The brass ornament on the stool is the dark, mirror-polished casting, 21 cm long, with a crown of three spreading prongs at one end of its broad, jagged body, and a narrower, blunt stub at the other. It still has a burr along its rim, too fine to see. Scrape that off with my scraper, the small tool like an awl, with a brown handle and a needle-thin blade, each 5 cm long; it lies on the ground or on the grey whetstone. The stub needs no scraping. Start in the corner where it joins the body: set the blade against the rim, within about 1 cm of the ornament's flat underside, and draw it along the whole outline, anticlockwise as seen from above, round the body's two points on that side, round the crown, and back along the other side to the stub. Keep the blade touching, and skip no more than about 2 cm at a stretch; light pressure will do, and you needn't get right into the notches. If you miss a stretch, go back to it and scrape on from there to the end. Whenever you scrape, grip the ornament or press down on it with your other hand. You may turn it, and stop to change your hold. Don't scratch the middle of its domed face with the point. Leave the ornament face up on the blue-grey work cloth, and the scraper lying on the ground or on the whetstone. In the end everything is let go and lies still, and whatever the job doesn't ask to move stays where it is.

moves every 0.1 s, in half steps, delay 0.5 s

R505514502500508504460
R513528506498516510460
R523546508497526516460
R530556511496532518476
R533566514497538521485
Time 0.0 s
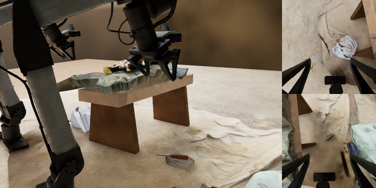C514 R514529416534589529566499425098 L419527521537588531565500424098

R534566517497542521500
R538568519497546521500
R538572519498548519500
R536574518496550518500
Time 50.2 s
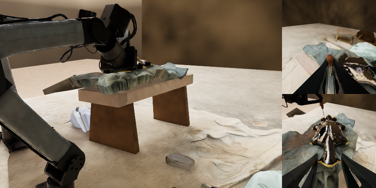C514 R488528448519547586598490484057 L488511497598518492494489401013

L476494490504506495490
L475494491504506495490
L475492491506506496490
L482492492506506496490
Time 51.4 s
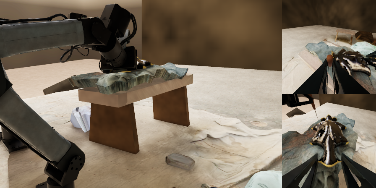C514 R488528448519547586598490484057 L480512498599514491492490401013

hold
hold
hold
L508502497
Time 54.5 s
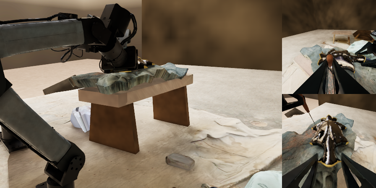C514 R489528448520547586598489483057 L476510482599508490490502401013

L491514481500514504490
L512512477499512506490
L524510484498504505490
L528508497495496507490
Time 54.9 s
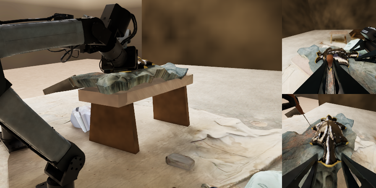C514 R489528448520547586598489483057 L471510479598508483483503402013

L534498513494486504490
L539490526493476501490
L534484522494480499490
L525480513496486498490
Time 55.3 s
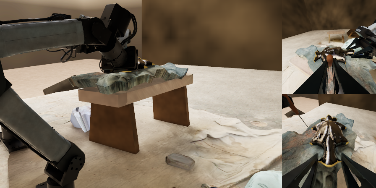C514 R489528448520547586598489483057 L469510478597508479478505402013

L521476503498492495490
L524474500500496496490
L528474491502500495490
L529474484503504493490
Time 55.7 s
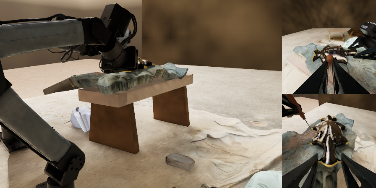C514 R489528448520547586598489483057 L473514478597511480480502402013

L523474477505510493490
L517476472507514494490
L509476469508520492490
L503478464510524493490
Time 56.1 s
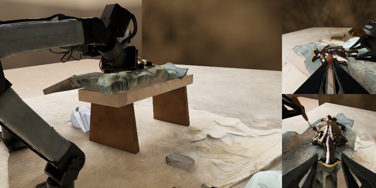C514 R489528448520547586598489483057 L475514477598513482482500402013

L501482459509528495490
L499484458509528495490
L497486457508528497490
L493486451505532498490
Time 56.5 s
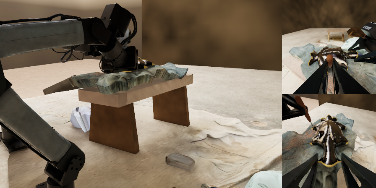C514 R489528448520547586598489483057 L477514475597512478478502402013

L492486448505532498490
L492486448504530500490
L492488448503526499490
L493490447503524499490
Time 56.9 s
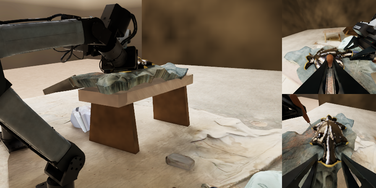C514 R489528448520547586598489483057 L476513471595512470469507405013

L490490448503520499490
L487490444503518499490
L486488448503514499490
L487488459503510499490
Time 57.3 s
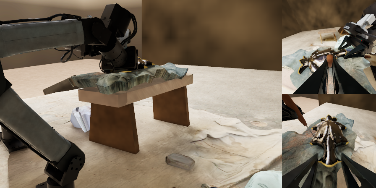C514 R489528448520547586598489483057 L475513467591512460459510409013

L488492468502506501490
L492496474504504502490
L491500476
L493502482503500503490
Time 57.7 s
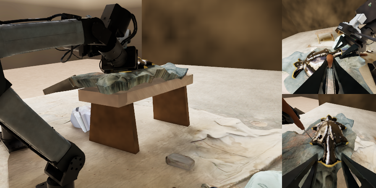C514 R489528448520547586598489483057 L474513462589513455454513412013

L497504488
L499506493502498505490
L502508496500498504490
L502508496499498506490
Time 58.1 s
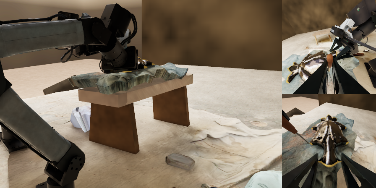C514 R489528448520547586598489483057 L472512458587512452451515414013

L502506496
L502506496
L502504496
hold
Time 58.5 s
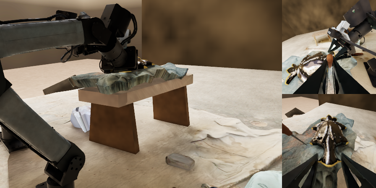C514 R489528448520547586598489483057 L471511456587512451450516415013

hold
L502496501
L500496500
L500496500
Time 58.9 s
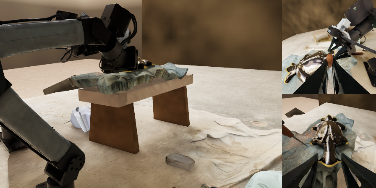C514 R489528448520547586598489483057 L471512456587514452450516415013

L502496501
L500496500
L502496501
hold
hold
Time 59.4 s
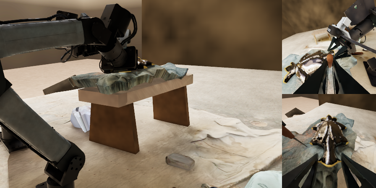C514 R489528448520547586598489483057 L471512455587515452451515414013

hold
hold
hold
L511498505
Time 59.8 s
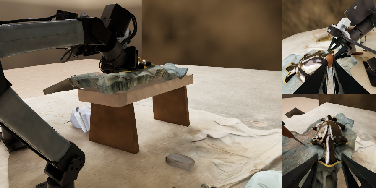C514 R489528448520547586598489483057 L471512455587515452451515414013

L522494510
L525494522496500498490
L523494532492500499490
L514494528493500497490
L512494518493500497490
L516494514498496495490
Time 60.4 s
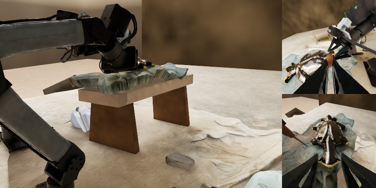C514 R489528448520547586598489483057 L472512456587515452451515414013

L522492510498496495490
L530490507499496493490
L538488503499496493490
L543486501502494490490
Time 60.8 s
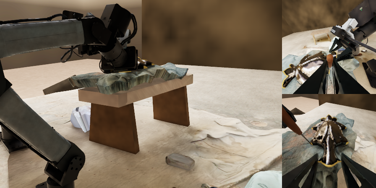C514 R489528448520547586598489483057 L474512457585514449448511415013

L546484500505492489490
L528482491516490489490
L511478481524488491490
L490470489520490489490
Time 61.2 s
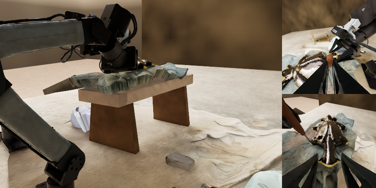C514 R489528448520547586598489483057 L476512457584514448447507416013

L476458496512494488490
L469456506506496487490
L467456510501498487490
L470464509500500491490
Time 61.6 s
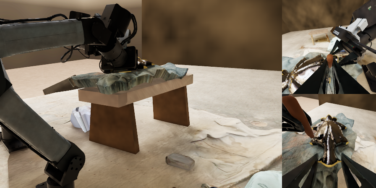C514 R489528448520547586598489483057 L480512455584514447446507416013

L477478514
L479484513496500498490
L476486509
L476482505496502498490
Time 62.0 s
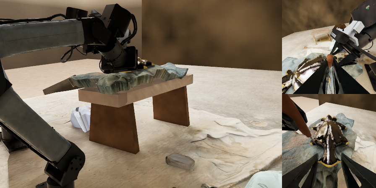C514 R489528448520547586598489483057 L479509454586515451449513415013

L480486502
L484492502
L488494501
L488494501
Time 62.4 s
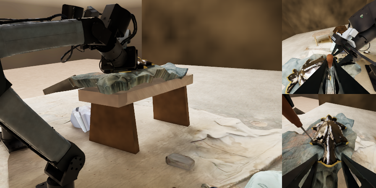C514 R489528448520547586598489483057 L477506456587513452450515414013

L488494501
L488492501
L491494500
L494496499
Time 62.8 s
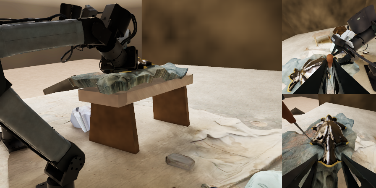C514 R489528448520547586598489483057 L475505456587513451450514415013

hold
hold
hold
R500500500500500500532 L480492511
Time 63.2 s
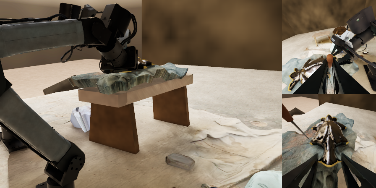C514 R489528448520547586598489483057 L474505456587512451450514415013

R500500500500500500532 L459480519501500503490
R502500501500502500527 L435470513502498510490
R508500497 L419462495504498515490
R510502498498506499500 L428472486505500518490
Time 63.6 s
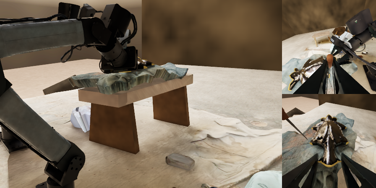C514 R489528448520547586598489483057 L474504456586512451450514415013

R512502497499506497500 L428498475506498531490
R512502497499506497500 L433524468507496544490
R510500498 L449538471505496544490
R507496490 L445548467509494550490
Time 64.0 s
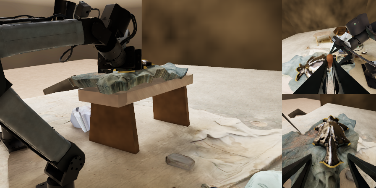C514 R487528448517547587599491486087 L468500459587513453452512413013

R502490481 L440560467511492555490
R494482469 L437568464516492559490
R489474460 L439578471519492561490
R481464454 L450600480520490563490
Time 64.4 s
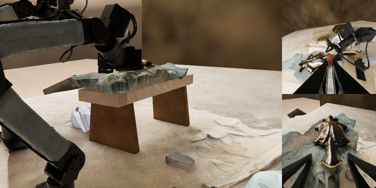C514 R487528448518547587598491485087 L457493456587520454451511413013

R478462451 L454610484522488564490
R474468456499492502500 L462618488525488563490
R472476459497492503500 L467616490526488560490
R472488475496490505500 L478586501523488543490
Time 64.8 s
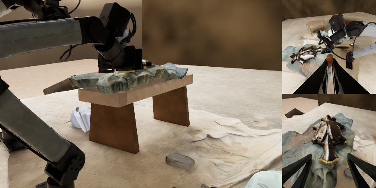C514 R489527446521547586598490481087 L445495447579540454448504415013

R474490480496490505500 L482586501523490538490
R478492481498492505500 L479592497523492538490
R481492483498492504500 L481590494521494537490
R482494490499492502500 L484598493523494538490
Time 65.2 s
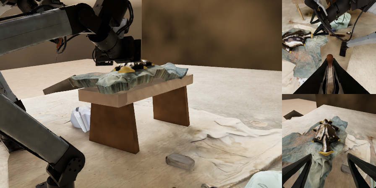C514 R488520438524545586597488479087 L437508441564564458448497415013

R484496497499492502500 L484600491524494539490
R485498500499492502500 L484596491523496536490
R487496499502494501500 L484600491523496536490
R489496500502494501500 L482602492526494535490
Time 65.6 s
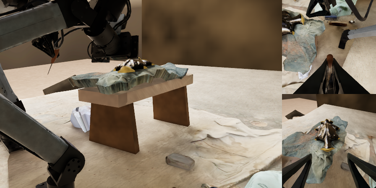C514 R486518435523546586597489479087 L433518439552578466450495413013

R489496500502494501500 L480598491525496533490
R491498500 L482600490527496534490
R496498500 L484602493527496534490
L484598493525496533490
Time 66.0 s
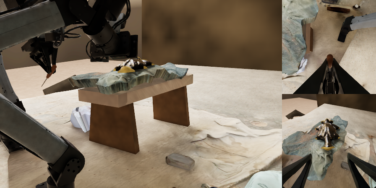C514 R486518434523547585597490480087 L431531436538588472451494413013

L484600493525496533490
L484600493526496531490
L484598493526498531490
L482602496525498533490
